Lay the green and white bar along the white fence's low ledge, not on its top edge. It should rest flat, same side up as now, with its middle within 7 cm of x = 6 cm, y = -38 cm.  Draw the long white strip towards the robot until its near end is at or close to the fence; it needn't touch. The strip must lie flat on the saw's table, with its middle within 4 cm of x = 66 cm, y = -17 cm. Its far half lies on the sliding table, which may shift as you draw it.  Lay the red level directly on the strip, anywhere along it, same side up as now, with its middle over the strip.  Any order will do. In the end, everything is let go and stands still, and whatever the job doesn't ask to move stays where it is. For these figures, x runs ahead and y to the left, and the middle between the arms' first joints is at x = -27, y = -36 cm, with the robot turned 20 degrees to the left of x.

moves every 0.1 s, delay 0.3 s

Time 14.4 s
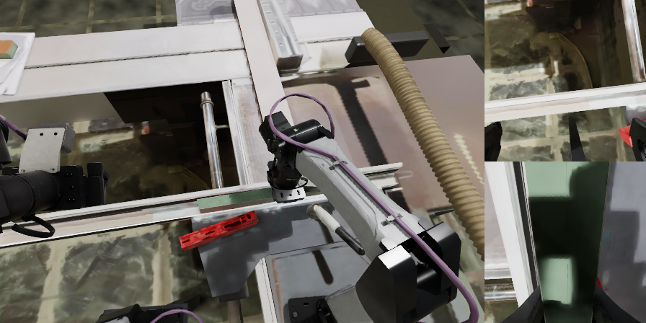C565 R526652297503600493517493402026 L426607289497587548600499507090

R496513513508500503490
R496511513507500503490
R497509512507500502490
R497508511506500502490
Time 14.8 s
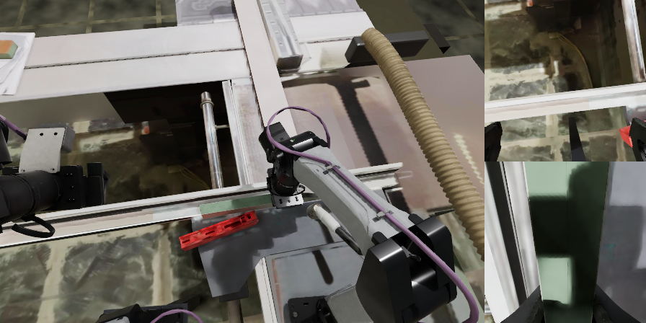C565 R527661296503600494517494402026 L426607289497587548600499507090

R498506510505500502490
R498503510505500502490
R498502509505500501490
R500504508504500500490
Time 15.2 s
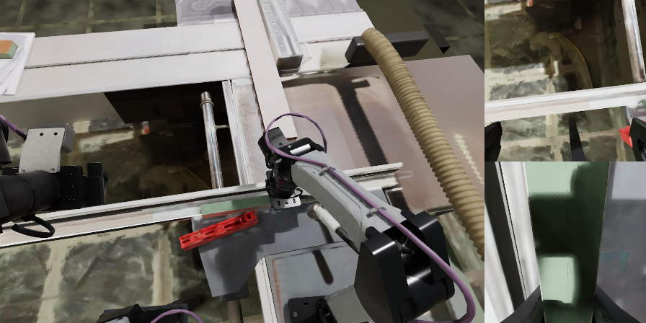C565 R526665297502600495517495402026 L426607289497587548600499507090

R501505508504500500490
R502507507504500499490
R503506507504500499490
R503505507504500499490
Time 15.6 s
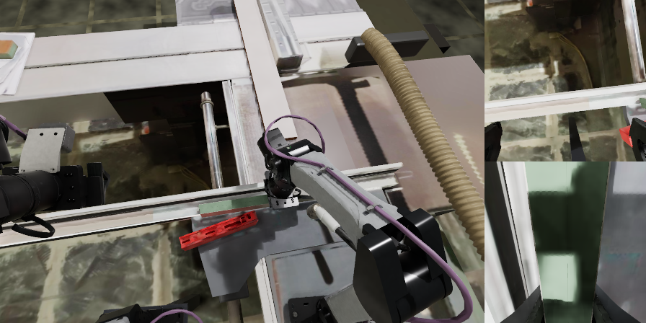C565 R525666298500600496517496401026 L426607289497587548600499507090

R503505507504500499490
R503506507504500499490
R503506507504500499490
R503506507504500499490
R503505507504500499490
R503506507504500499490
R503506507504500499490
R503505507504500499490
R503506507504500499490
R503506507504500499490
R503506507504500499490
R503505509504500499490
R502504511504500499490
R502504511504500499490
R502503511504500499490
R502503511504500499490
R502503511504500499490
R502504511504500499490
R502504511504500499490
R502503511504500499490
R502503511504500499490
R502503510504500499490
R501503510504500499490
R502503510504500499490
R502504511504500499490
R502503511504500499490
R502501510504500499490
R502499509504500499490
R502497509504500499490
R502495509504500499490
R502495509504500499490
R503495509504500499490
R503495509504500499490
R503495509504500499490
R502495509504500499490
R502495509504500499490
R502495508504500499490
R502495508504500499490
R502495509504500499490
R502495508504500499490
R502495508504500499490
R502495508504500499490
R502495509504500499490
R503497506504500499490
R503498504504500499490
R502498504504500499514
R502498504504500499514
R503498504504500499511
R502498502
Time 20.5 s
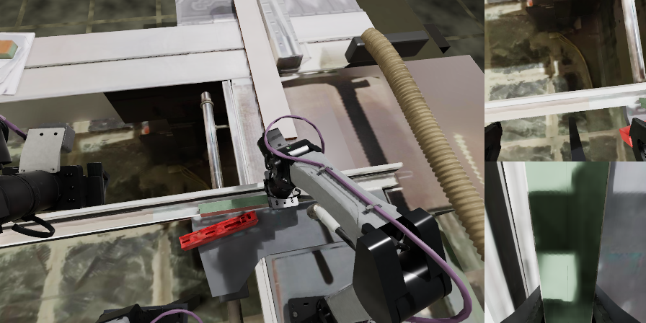C565 R525666298500600496517496401027 L426607289497587548600499507090

R502498502
R502498502
R502485503 L511506508501500498500
R501471503 L522512517501499495500
R501465503 L526514520501498494500
R501457505503499501500 L526515524502496493500
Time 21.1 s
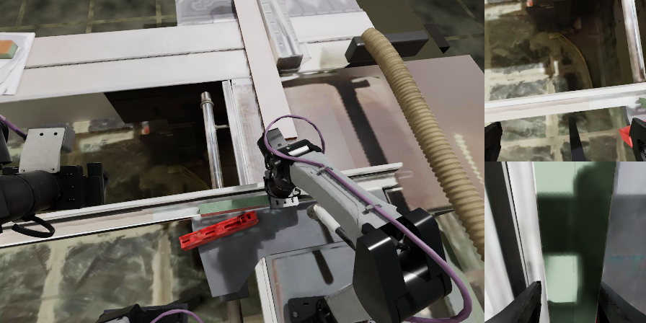C565 R526666298501600497517497401038 L427607289497587548600499507090

R503457503 L526516527503495493500
R503462503501498501500 L524515525503495494500
R508472508504492502500 L525515527503494493500
R513482513506487502500 L526514529504494493500
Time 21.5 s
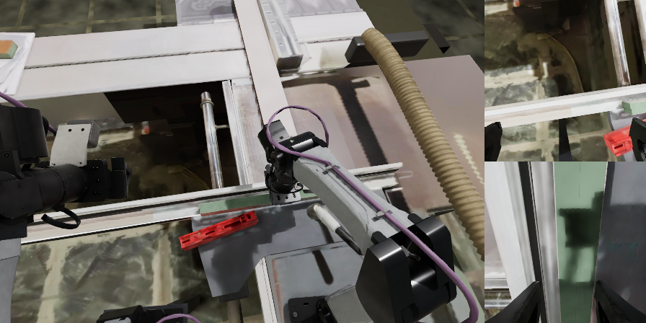C565 R525658300501600500517500401039 L436611294504587549600493505090

R513487516507485502500 L524514527503494494500
R511487522510483503500 L525515527503494493500
R509486529513481505500 L526515529503494493500
R507486530514482505500 L524514526503495493500
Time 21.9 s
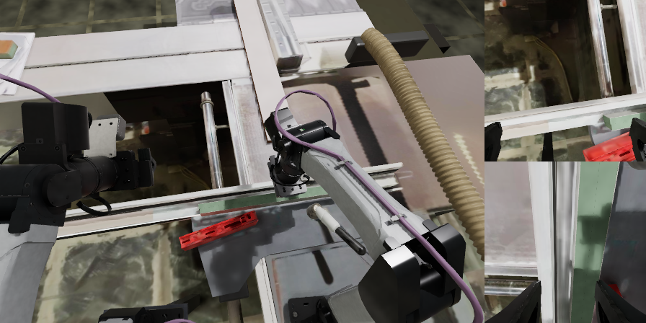C565 R528652303500600503522503402039 L446616301509586550599486506090

R507485533515480506500 L526515528503495493500
R505485534515479507500 L528516528504495493500
R504485532515480507500 L527514526504495493500
R504485535515480507500 L528515527503495493500
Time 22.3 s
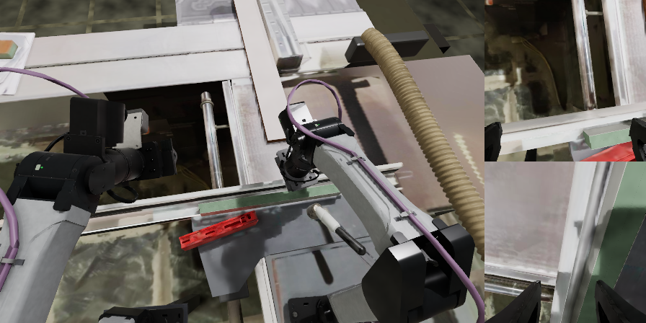C565 R533652309498600509535509407039 L454621308514585551597479508090

R503485537516479507500 L528515530504495493500
R502486535515480506500 L526514528504496493500
R502490535515479506500 L527515528504496493500
R502493536514478506500 L529515528504495493500
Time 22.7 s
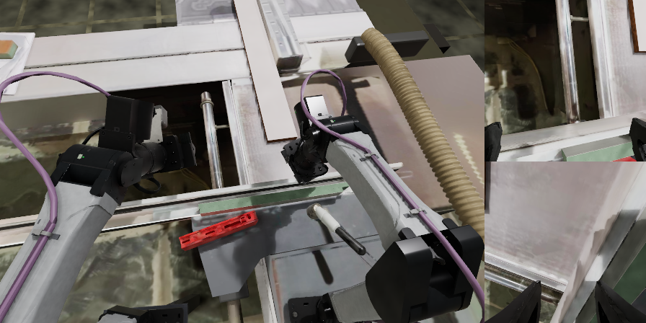C565 R537651316492598517548519414039 L464626315519583552596472510090

R502495534513480506500 L528514526503496493500
R503495536515480506500 L529515527503496493500
R502495537516478507500 L529515529504496492500
R501495535515480506500 L528511528504496493500
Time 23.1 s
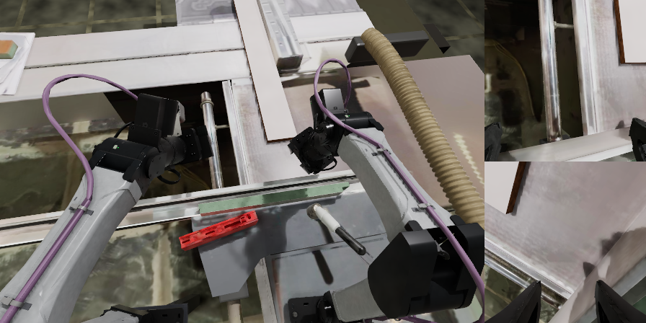C565 R540650324485596524560528425039 L473631322523581554593466511090

R502496537516479506500 L530511529505496492500
R502497537517478506500 L532510531505496491500
R501496535516480506500 L529506531506496492500
R502497536517479506500 L531506532506497491493
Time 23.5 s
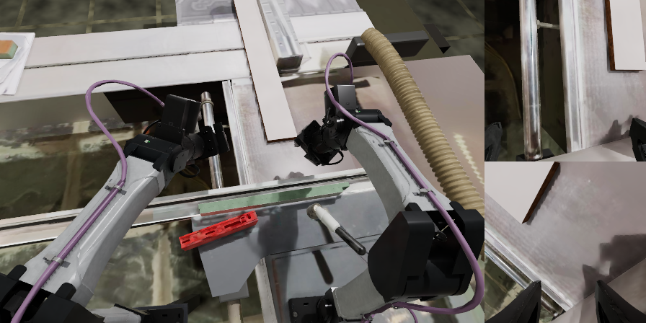C565 R544652331477593529569536438039 L481638328527579555591461513090

R502498537518478507500 L532507533506497491493
R501498535517480507500 L530506531506497491500
R502500535517479507500 L531510531506497491486
R502500535518478507500 L531512531506497491486
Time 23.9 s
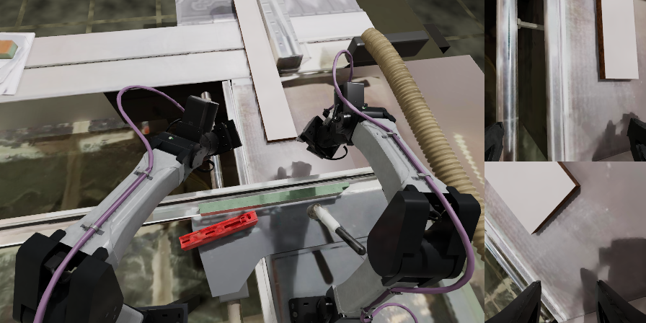C565 R547654338469589533576544453039 L490644335530577556588455514085

R501498533518479506500 L529510529506497491492
R502499533518479506500 L530512530506497491482
R501499532518479506500 L528512529506498491482
R501499531517480507500 L528511529506498491490
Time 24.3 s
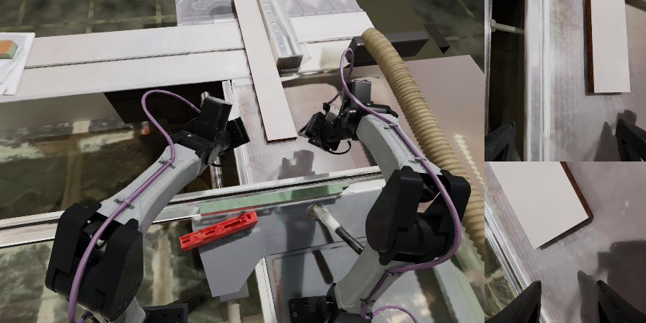C565 R550658346459584535580551470039 L498651342534574558585449515070

R499497522514485506500 L520505522505498493500
R498496518512486506500 L518502519504499493482
R497494516511487505500 L518500517504499494482
R498494518511488505500 L518502517504499494491
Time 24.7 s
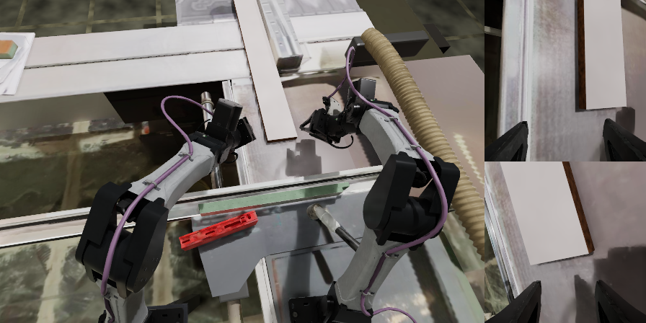C565 R553662354451579536582556488039 L505658348537570561581444516052

R498497513509490505500 L517506514503500495500
R498497510508491506500 L514506511503500496500
R497497509507492506500 L513504511503500496500
R498496510507492505500 L513501511503500496500
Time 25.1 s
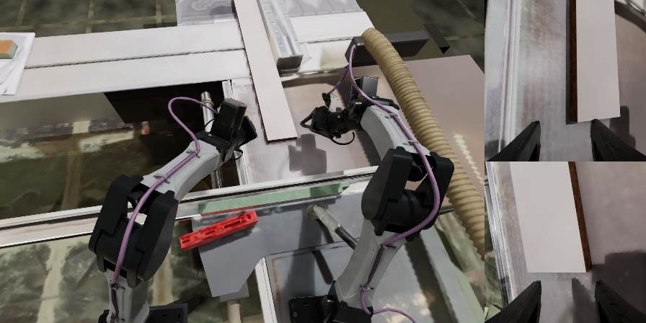C565 R554663358446576537582558500039 L508660352539567563578440516035

R498495510507492505500 L513501512503500496500
R498495510507492505500 L513502511503500496500
R497496508506494505500 L511502509502500497500
R496496506505495505500 L510501507502500497500
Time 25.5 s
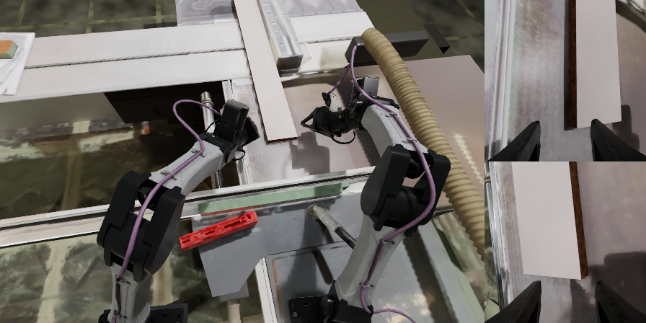C565 R554664360444574536581559505039 L510662354540566563577438516035

R495495504504496505500 L508499506502500498500
R496494504504496505500 L508498505502501498500
R496494505504496505500 L507498505
R496494505505497504500 L507498505
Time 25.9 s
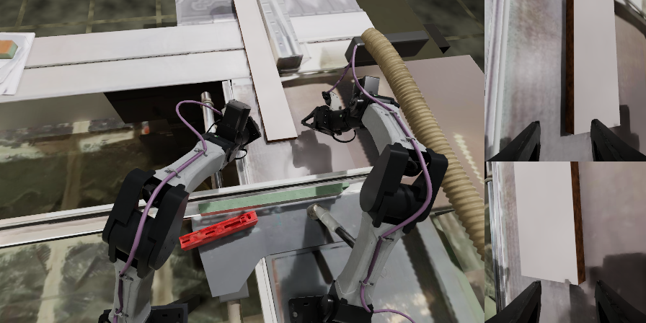C565 R555664360442573536580559508039 L511663355541565564576437516035

R496494505505497504500 L507499505
R497495505504497504500 L506499505
R496495505504497504500 L506499505
R496495505504497504500 L506499505
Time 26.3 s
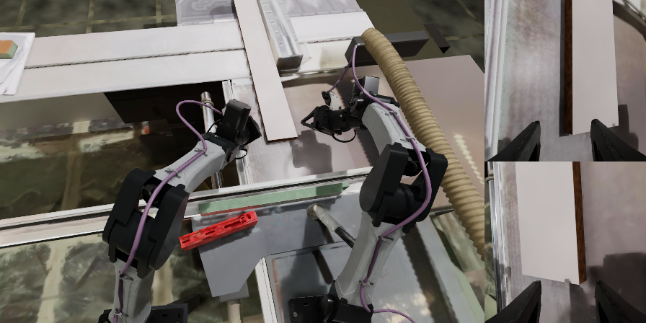C565 R555664360442573536580559509039 L511663355541565564576437516035

R496495505504497504500 L506499505
R496495505504497504500 L506499505
R496495505504497504500 L505500504
R497495504504498504500 L504500502
R498496503503498503500 L503500500
R500497503503499502500 L502500500
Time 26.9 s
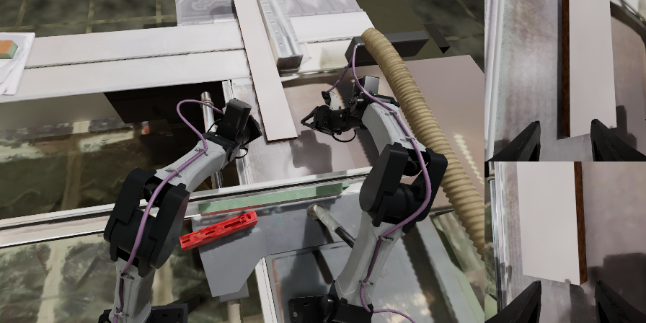C565 R554663361441572536579560510039 L512662356542564564575436515035

R500498503
R500499503
R500499502
R501499502
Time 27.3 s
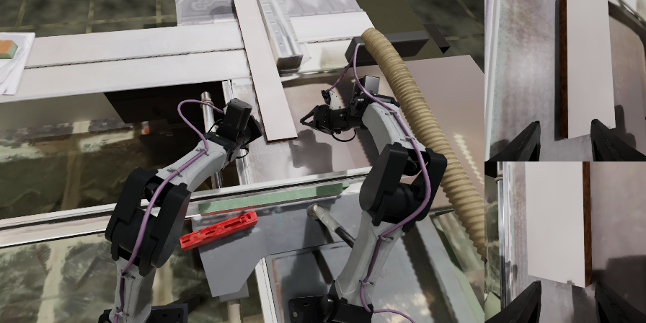C565 R553663361439570536578562512039 L513662356542564564575436515035

R501500502
hold
hold
hold
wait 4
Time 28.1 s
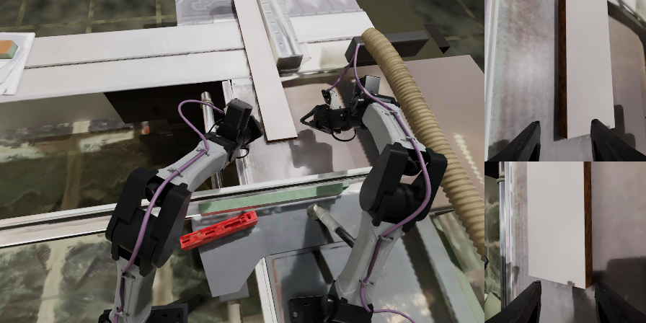C565 R554662361438570536578562513039 L513662356542564565575436514035

hold
R499501499
R500502499
R496511509 L504509511
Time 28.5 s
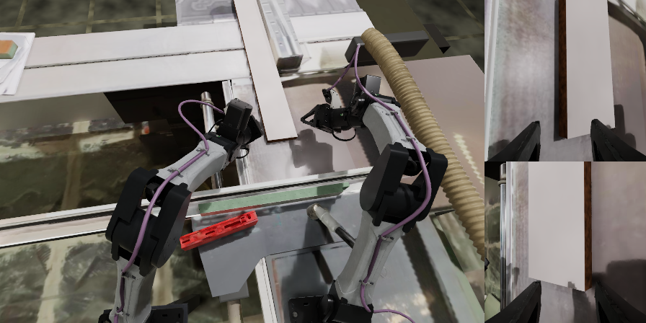C565 R554662362438569537577562514039 L513662356542564565575436514035

R492521519 L509518522
R492520521 L509520521
R490519523 L507524519500499501500
R487513524500502500500 L505521518
R487510526 L507517521
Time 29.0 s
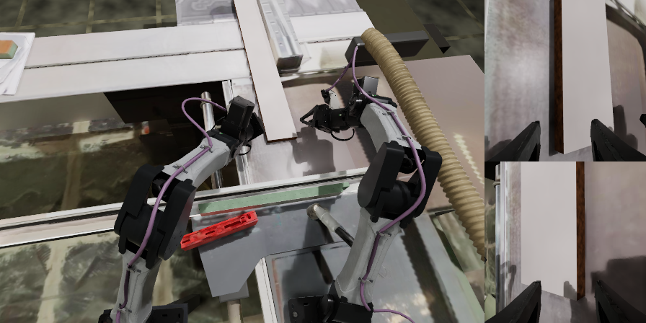C565 R554667365438569537577562513039 L515665361543563565575435514035

R490506518 L504511514
R492506514 L501511510
R494505513 L500511508
R494505515 L501512509
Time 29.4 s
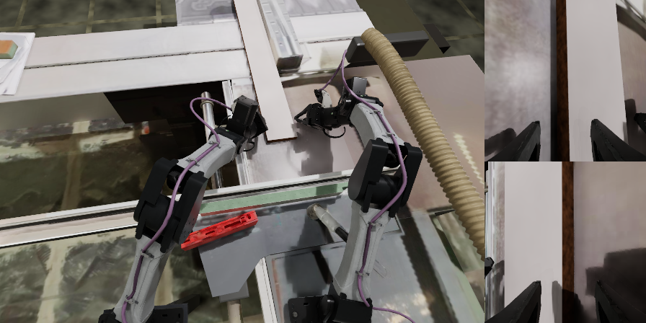C565 R551673371437569537577563514039 L519672368543562566574435513035

R493506512 L499514506
R492507509498502498500 L498515504497499502500
R493506506498502498500 L498514503498499502500
R494506507498502498500 L498512504498499502500
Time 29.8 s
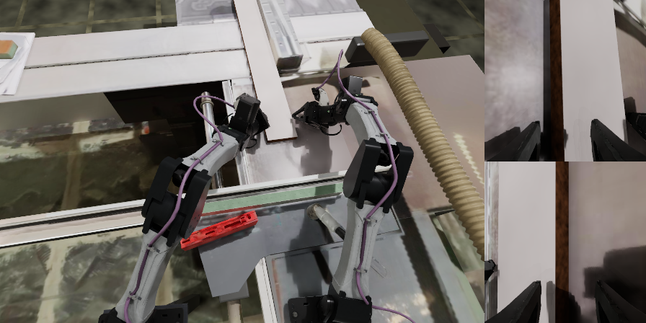C565 R551675375437568539577563514039 L520673372543560567574434512035

R494507507498502498500 L498512504498499502500
R495508507497502498500 L498510504
R495508503496502498500 L496510501497499502500
R495508500496502498500 L495509498497499502500
